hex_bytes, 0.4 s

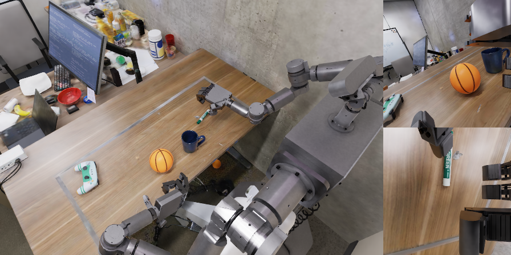R 91 994 912, -15 97 18, 36 23 -91, 59, tips -59 -58 142, -74 -125 141, -50 -143 139, -5 -90 64. L -129 945 412, -64 36 68, 73 0 69, 127, tips -61 48 146, -94 191 126, -72 216 120, -11 105 32. Camera 1095, 0 79 61, 100 0 0

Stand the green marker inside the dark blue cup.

8DC7918A478A7E8927827800800800800800800800800800800800800800800800800800800023800800800800800800800800800800800800
